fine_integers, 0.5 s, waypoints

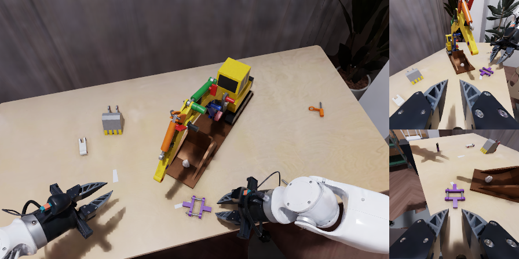R 309 -65 42, 31 63 -71, 90 -44 0, 27. L 389 214 124, 49 -79 -38, -87 -49 -9, 23. Camera 84 62 819, 52 -12 -84, -23 -97 0
30862,-6534,4221,-21957,-13647,-9014,2688,38928,21423,12361,19200,-11951,13610,2273

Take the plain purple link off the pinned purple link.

30878,-6533,4227,-21958,-13645,-9022,2766,35688,14816,8196,14744,-16508,9069,2206
